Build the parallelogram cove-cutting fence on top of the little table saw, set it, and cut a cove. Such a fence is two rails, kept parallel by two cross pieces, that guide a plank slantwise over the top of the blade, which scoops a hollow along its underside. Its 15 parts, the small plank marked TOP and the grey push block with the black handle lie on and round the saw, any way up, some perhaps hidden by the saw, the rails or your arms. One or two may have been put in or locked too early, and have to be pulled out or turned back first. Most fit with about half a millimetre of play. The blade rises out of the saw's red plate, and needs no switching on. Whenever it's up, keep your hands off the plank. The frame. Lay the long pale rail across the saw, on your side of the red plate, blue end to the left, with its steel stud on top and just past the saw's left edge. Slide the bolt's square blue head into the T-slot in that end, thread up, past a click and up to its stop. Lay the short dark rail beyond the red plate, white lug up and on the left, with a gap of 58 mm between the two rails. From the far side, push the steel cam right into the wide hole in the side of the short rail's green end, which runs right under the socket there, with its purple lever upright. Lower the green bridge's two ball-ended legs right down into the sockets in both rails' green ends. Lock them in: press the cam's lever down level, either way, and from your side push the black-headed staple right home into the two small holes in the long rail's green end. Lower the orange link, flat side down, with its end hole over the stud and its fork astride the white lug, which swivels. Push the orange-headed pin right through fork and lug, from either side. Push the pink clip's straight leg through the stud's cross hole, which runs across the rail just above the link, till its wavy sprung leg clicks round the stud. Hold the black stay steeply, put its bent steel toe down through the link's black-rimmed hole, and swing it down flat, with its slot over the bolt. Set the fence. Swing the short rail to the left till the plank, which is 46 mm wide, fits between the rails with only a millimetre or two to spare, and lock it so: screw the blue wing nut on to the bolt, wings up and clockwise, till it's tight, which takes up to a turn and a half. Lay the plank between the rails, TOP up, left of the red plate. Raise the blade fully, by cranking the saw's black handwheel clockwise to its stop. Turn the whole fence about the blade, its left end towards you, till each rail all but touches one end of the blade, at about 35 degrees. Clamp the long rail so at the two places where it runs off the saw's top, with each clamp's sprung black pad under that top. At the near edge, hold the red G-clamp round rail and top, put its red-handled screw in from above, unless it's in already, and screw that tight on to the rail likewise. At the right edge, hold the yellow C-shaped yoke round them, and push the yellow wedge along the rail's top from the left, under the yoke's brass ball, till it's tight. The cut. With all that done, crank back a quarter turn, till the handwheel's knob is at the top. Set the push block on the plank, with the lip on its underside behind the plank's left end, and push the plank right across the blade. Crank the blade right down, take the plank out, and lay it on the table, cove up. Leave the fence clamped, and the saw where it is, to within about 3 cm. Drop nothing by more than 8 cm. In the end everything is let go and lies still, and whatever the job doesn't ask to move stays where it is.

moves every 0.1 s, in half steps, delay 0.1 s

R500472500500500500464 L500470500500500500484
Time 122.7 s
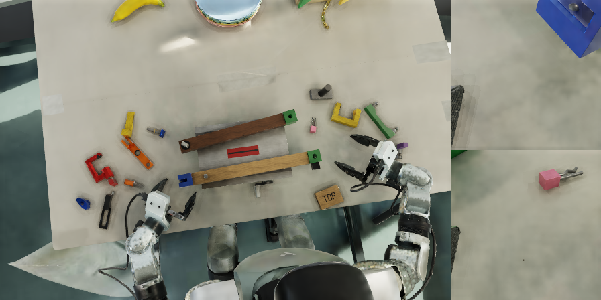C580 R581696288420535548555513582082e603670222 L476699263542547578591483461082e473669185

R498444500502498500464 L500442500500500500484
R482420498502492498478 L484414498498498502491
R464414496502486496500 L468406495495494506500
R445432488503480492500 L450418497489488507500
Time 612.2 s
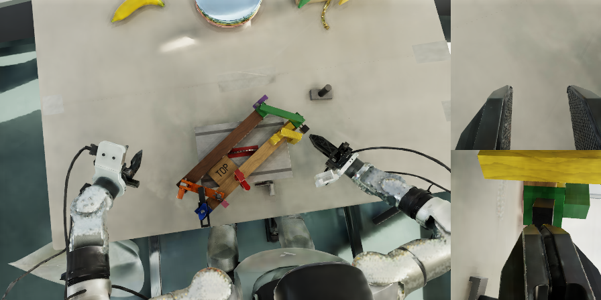C580 R557686295425518564486402512000e609643242 L454667282521565573596500472028e457619208

R496496502
hold
hold
hold
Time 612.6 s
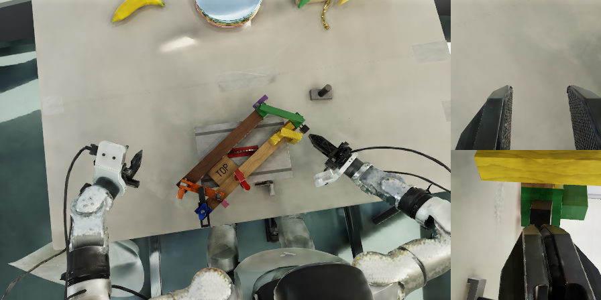C580 R557686296425517564487401511000e609643242 L454667282521565573596500472028e457619208

hold
R496500502
R493500505
R491500509
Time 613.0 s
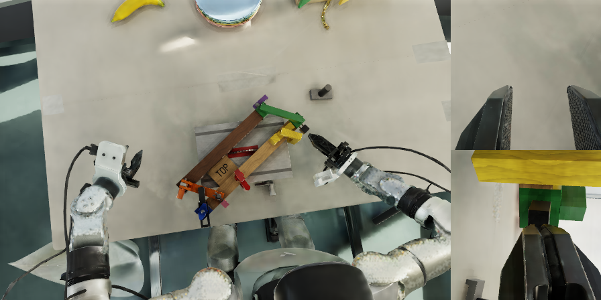C580 R556686296425516564488401511000e609643242 L454667282521565573596500472028e457619208

R493500511
R493498513
R493496513
R493496513
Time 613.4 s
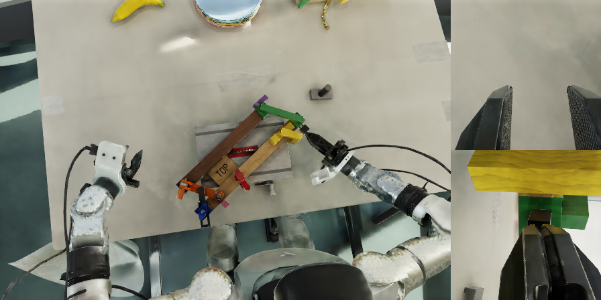C580 R554686297424517563488401511000e608644243 L454667282521565573596500472028e457619208

R493498513
R497498510
R500500500
R500500500
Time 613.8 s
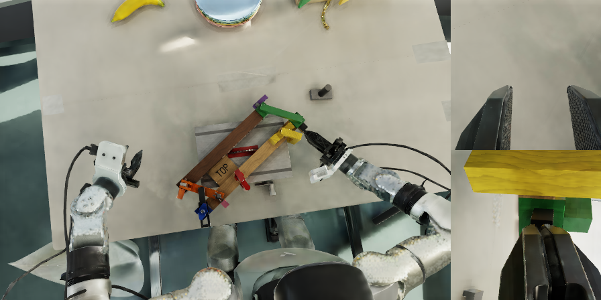C580 R554686298425517563487402512000e608645244 L454667282521565573596500472028e457619208

hold
hold
hold
R502498502
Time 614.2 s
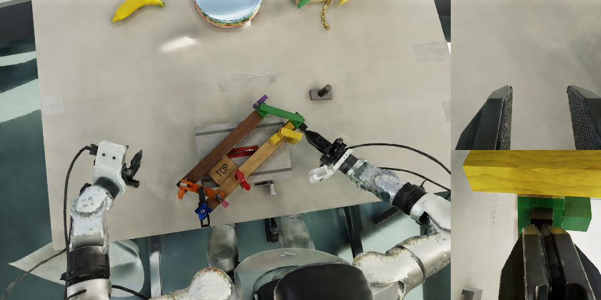C580 R554686298425517564487401511000e608645244 L454667282521565573596500472028e457619208

R502494502500500498500
R498494504
R495496506
R497498506
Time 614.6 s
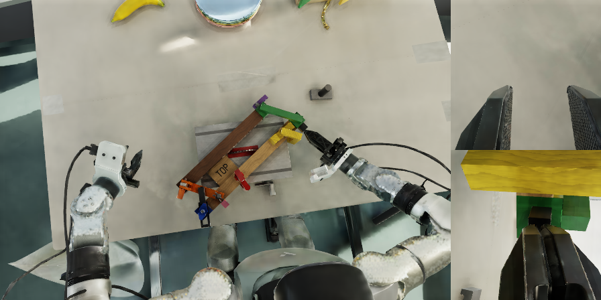C580 R554686298425517564487402511000e608645244 L454667282521565573596500472028e457619208

R500500500
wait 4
R514502481500498498530
R530502461500498496530
R531506435499494490521
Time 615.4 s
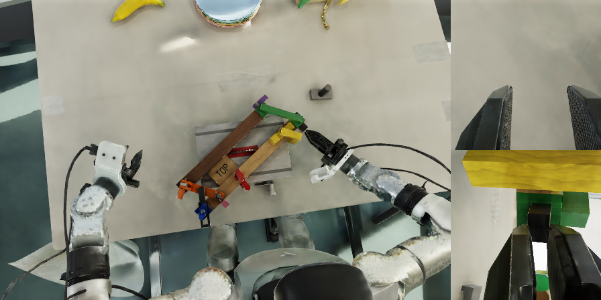C580 R555686297425517564487401511017e609644243 L454667282521565573596500472028e457619208

R522510422500490484500
R512510427500488482500
R504514424500486478500
R499516417501484474500
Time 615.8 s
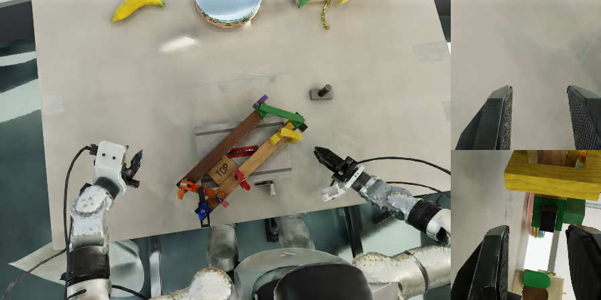C580 R560687285424524561477403509029e612638237 L454667282521565573596500472028e457619208

R498516427500486478500
R486516428501484474500
R478520425501482470500
R470520420502480464500
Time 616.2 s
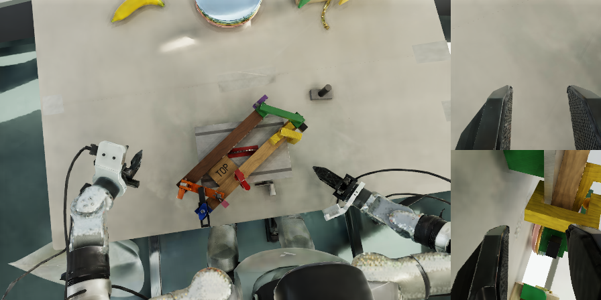C580 R559689273424534555463407505029e613634233 L454667282521565573596500472028e457619208

R464518422502480464500
R455516435502480464500
R451514448501482468500
R460512463501486476500
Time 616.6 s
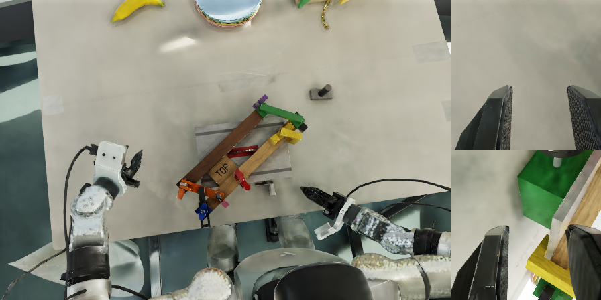C580 R552691262426549547444417498029e613634232 L454667282521565573596500472028e457619208

R464510476500490482500
R468510482500492486500
R469508487499494488500
R477506489499494490500
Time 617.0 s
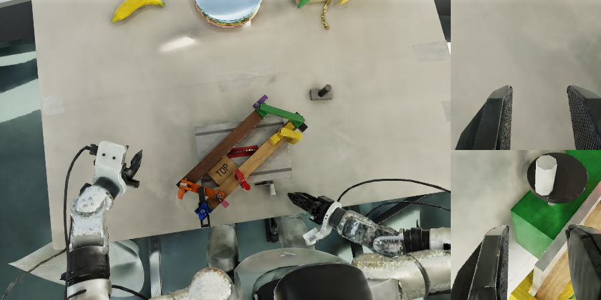C580 R545693259429556543436424493029e613640234 L454667282521565573596500472028e457619208

R481502492499496492500
R483502490499496492500
R481504488499494494500e498524500
R481502490499494494500e498524500
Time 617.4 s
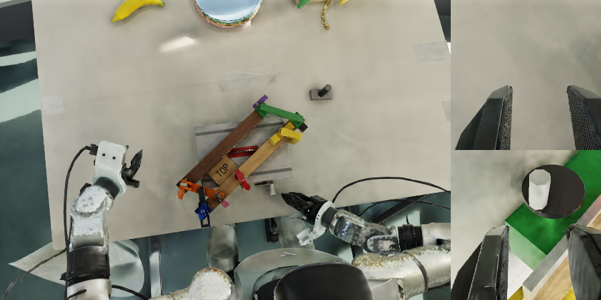C580 R542693259431559542432427492029e612644236 L454667282521565573596500472028e457619208

R481502492499494494500
R488500495501496494500
R495502491
R499500490
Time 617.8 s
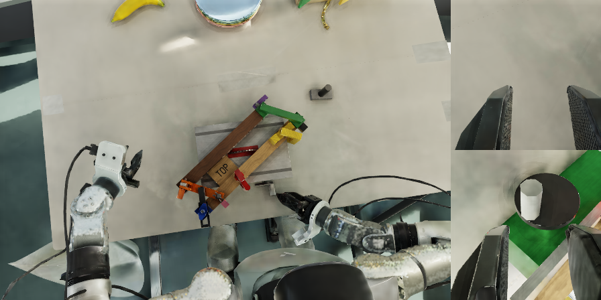C580 R539694259433561541430429490029e611647236 L454667282521565573596500472028e457619208

R497500490
R497500488
R497502490
R497502490
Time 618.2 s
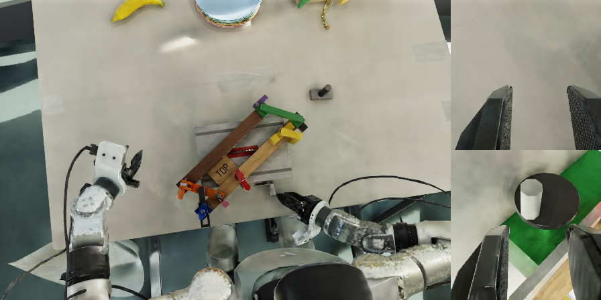C580 R539694259433561541430430490029e611647236 L454667282521565573596500472028e457619208

R499502492
R501500494
hold
hold
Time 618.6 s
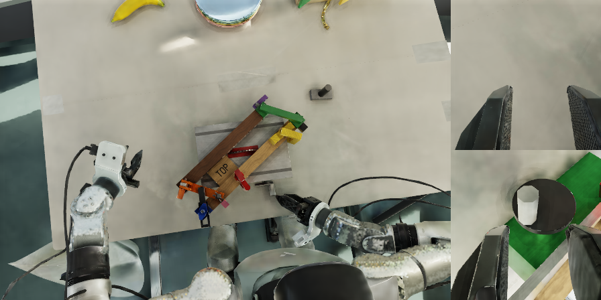C580 R539694258432562540430430490029e611647236 L454667282521565573596500472028e457619208

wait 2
R493510505
R485520508
R482526514
R486524515
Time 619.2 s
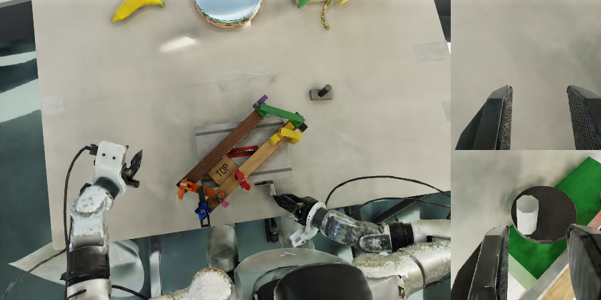C580 R537695258432561539430429490029e610650237 L454667282521565573596500472028e457619208

R493518513
R493514511500502500500
R493512511
R491510511
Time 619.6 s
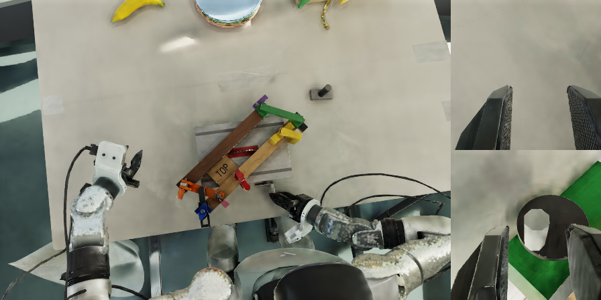C580 R535699260432562540430429490029e608654239 L454667282521565573596500472028e457619208

R491510511
R489510511
R493508511
R497504510
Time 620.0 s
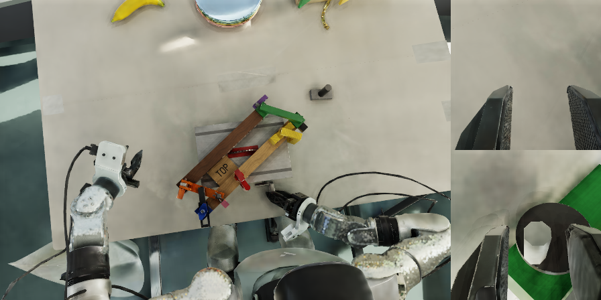C580 R533700260432561540430429490029e607656240 L454667282521565573596500472028e457619208

R499502508
R499500506
R499498506
R499498506
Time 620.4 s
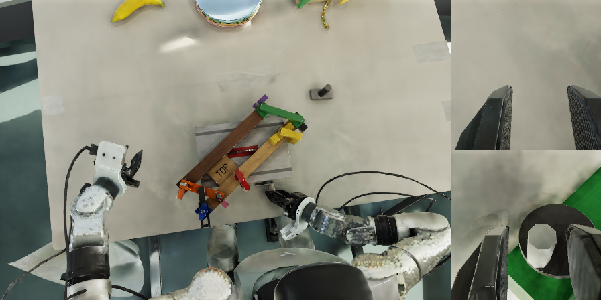C580 R533701261432562540430429490029e606656240 L454667282521565573596500472028e457619208

R500498504
hold
hold
R500500502502500500481
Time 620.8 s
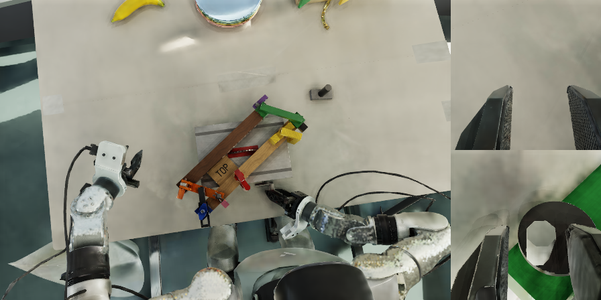C580 R533701261432561540430429490029e606656240 L454667282521565573596500472028e457619208

R500500502502500500481
R500500500500500500489
hold
hold
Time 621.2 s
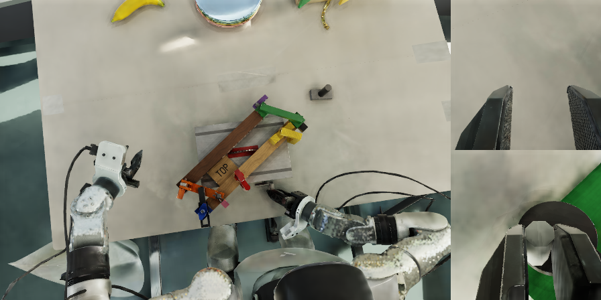C580 R533701261432561540430429490013e606656240 L454667282521565573596500472028e457619208

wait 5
R498492500
R496484502
R492480499
R490478499
R484480498
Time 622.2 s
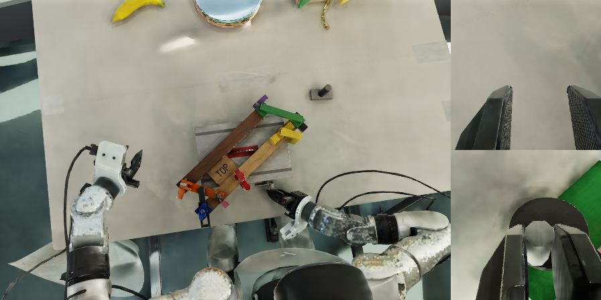C580 R532699261433562540429430490013e606656241 L454667282521565573596500472028e457619208

R482482498
R480486498
R476488497
R480492498
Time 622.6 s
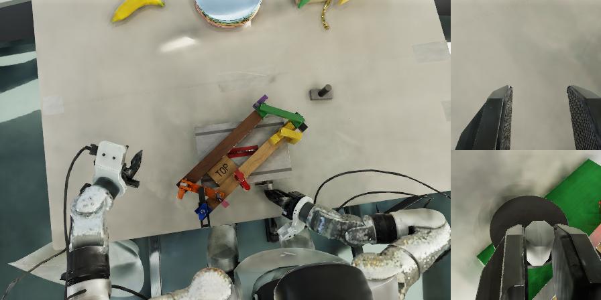C580 R530696261433562540430429491013e605657242 L454667282521565573596500472028e457619208

R490498501
R496498502
hold
hold
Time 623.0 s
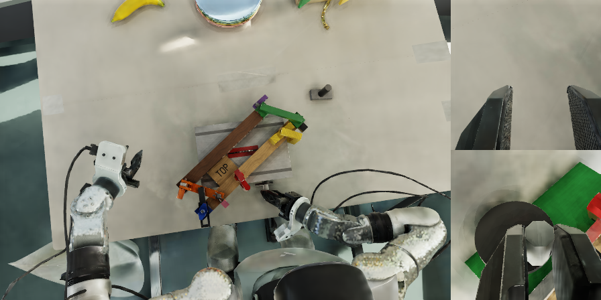C580 R528696261432562540430429491013e604659243 L454667282521565573596500472028e457619208

hold
R498500502502498500514
R500500502500500500514
R498498500500500502509
hold
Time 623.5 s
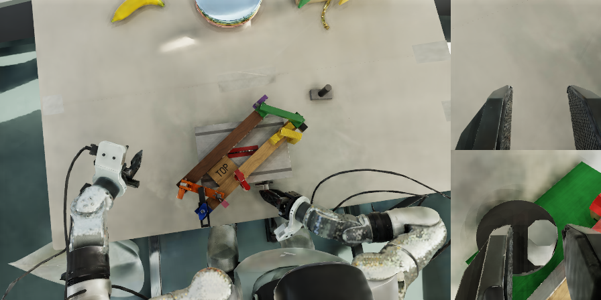C580 R529696261433562540429430491026e604658243 L454667282521565573596500472028e457619208

hold
hold
hold
R515478490500500500507
R532456483500500500507
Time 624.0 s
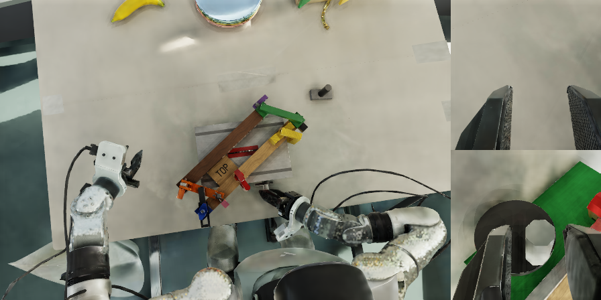C580 R529695261432562540430429491028e605657242 L454667282521565573596500472028e457619208

R553456492501500492500
R562466503499500488500
R552476506499498490500
R544468517505494490500
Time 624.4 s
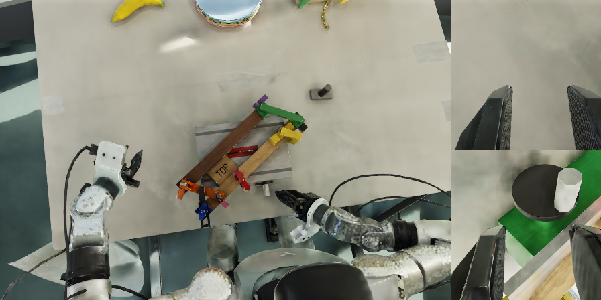C580 R540692260439568541424435495033e611647235 L454667282521565573596500472028e457619208

R546464541513492487500
R554480538506496483500
R553492546500500484500
R556498558500504480500
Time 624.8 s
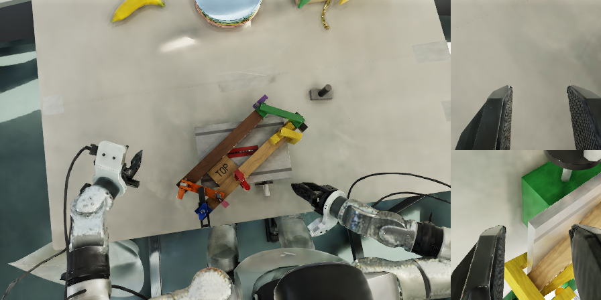C580 R549687266443571542419442489033e614636231 L454667282521565573596500472028e457619208

R556498562500504480500e498488502
R553500566500506478500
R552498576503506476500
R550492580505506476500
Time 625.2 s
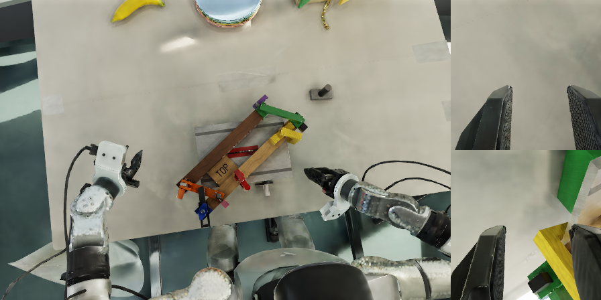C580 R557687276452576543413452490033e613634232 L454667282521565573596500472028e457619208

R554498576503506476500
R556498576501508476500
R554500574501508476500
R552502576501508476500
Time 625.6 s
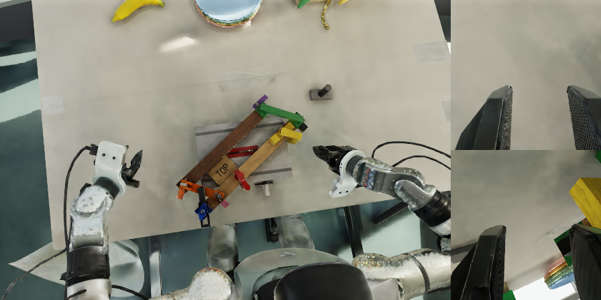C580 R563686290462580546408463489033e611639238 L454667282521565573596500472029e457619208

R548500580501508476500
R544498579500508478500
R542498581500508478500
R535498582502508478500
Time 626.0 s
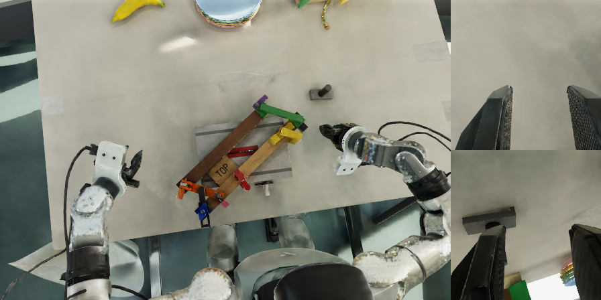C580 R567685303472584547404474490033e607642247 L454667282521565573596500472029e457619208

R530500576502508480500
R529500551500508486500
R525498545499508488500
R520494542501506490500
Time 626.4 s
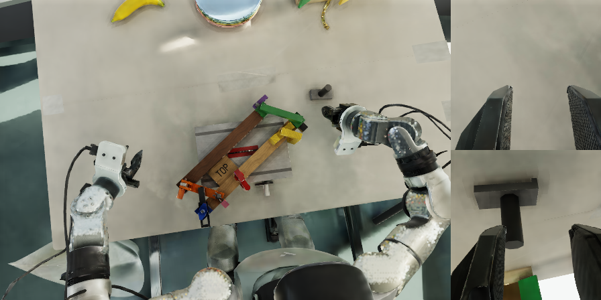C580 R569686314481586548402483491033e599643255 L454667282521565573596500472029e457619208

R515492544503504492500
R518492536503506492500
R515492530503506494500
R511490525502504496500
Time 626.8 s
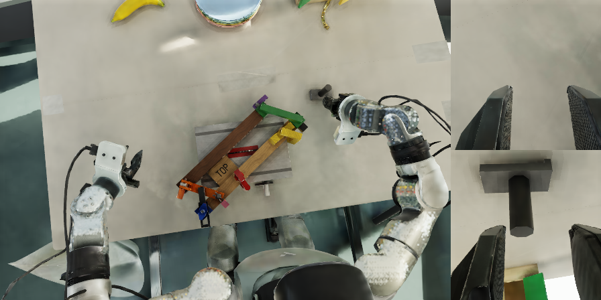C580 R570686320485586548401488491033e594642260 L454667282521565573596500472029e457619208

R511488525502504496500
R512488523503504494500
R510490523503504494500
R510490521
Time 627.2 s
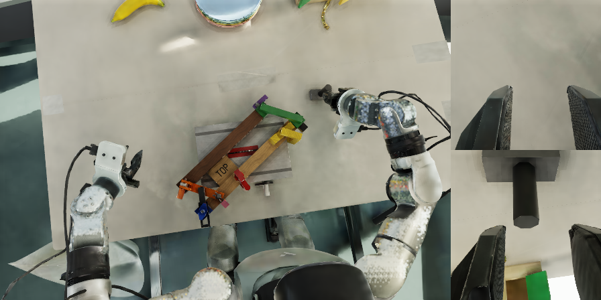C580 R570686323487587548401490492033e591641262 L454667282521565573596500472029e457619208

R510490515
R511490509
R507488507
R505488507
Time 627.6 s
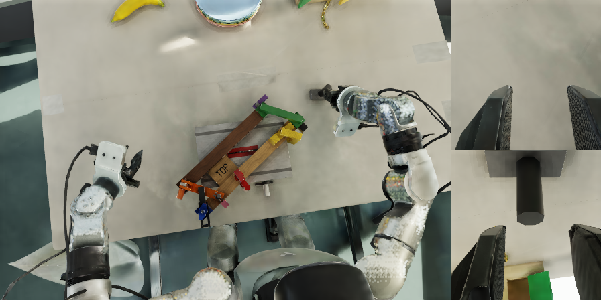C580 R571687324488587549401491492033e589640263 L454667282521565573596500472029e457619208

R505488507
R505486507
R505490507
R504494504
R504496502
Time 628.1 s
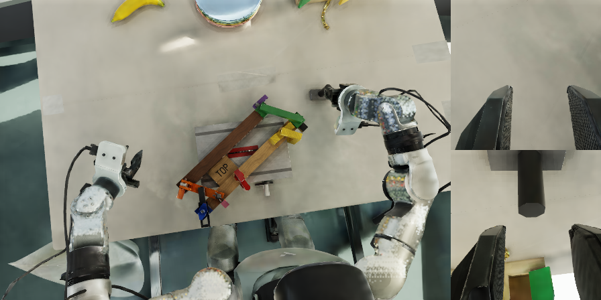C580 R571685325489586549401491493033e589640263 L454667282521565573596500472029e457619208

hold
hold
R497512506
R497524510
R498530516
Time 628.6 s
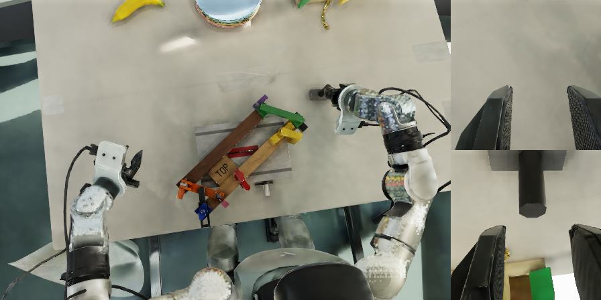C580 R571686326489586549401491493033e588640263 L454667282521565573596500472029e457619208

R500528514
R503520510
R503514510
R501516510
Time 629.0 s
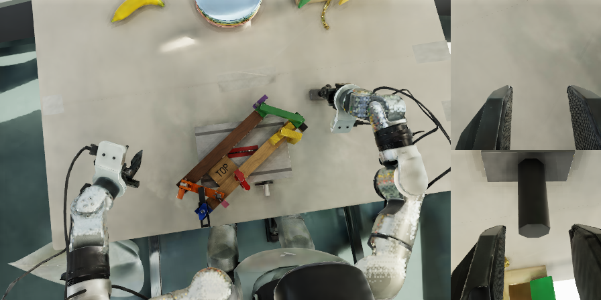C580 R570691327489586549401491493033e585641265 L454667282521565573596500472029e457619208

R501514510
R503514508
R503514508
R501512508500502498500
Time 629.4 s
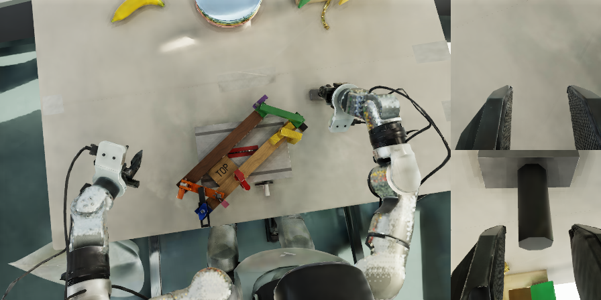C580 R570693329488586549401491493033e583642266 L454667282521565573596500472029e457619208

R503506506
R506502505
R504500502
hold
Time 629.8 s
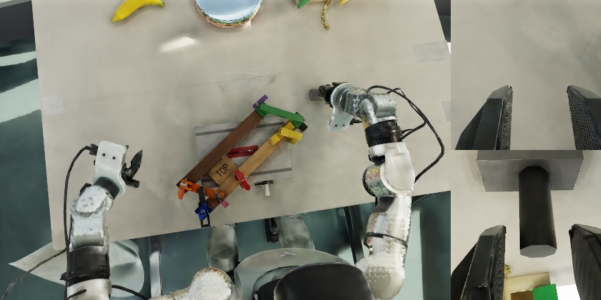C580 R570694329489586549401491494033e580642266 L454667282521565573596500472029e457619208

R500500500500498498467
R500500502500498498466
R500500502500498500481
R502500500500500500483
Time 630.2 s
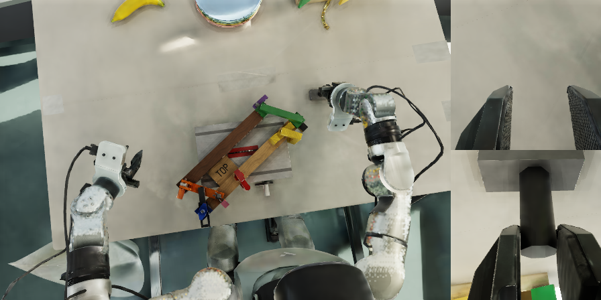C580 R570694330489586549401491493018e580642266 L454667282521565573596500472029e457619208

R502500500500500500483
R498500500500500500483
hold
hold
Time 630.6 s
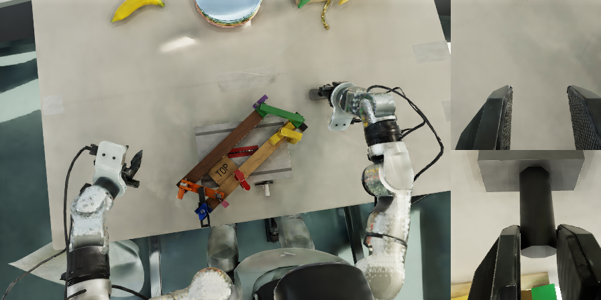C580 R570694330489586549401491493018e580641267 L454667282521565573596500472029e457619208

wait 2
R498470498
R496440498
R474412481500492500490
R457402467500488500490
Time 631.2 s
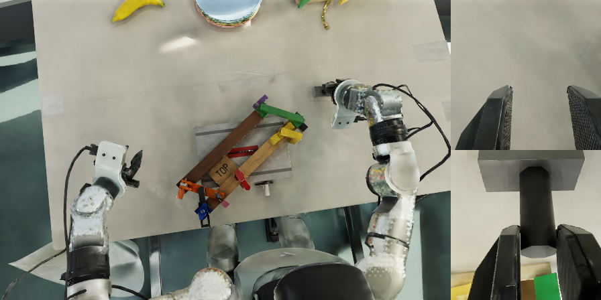C580 R571688330491586550400493494018e582639266 L454667282521565573596500472029e457619208

R442398458498482502490
R432394455500480502490
R431400448500480502490
R428406442500478502490
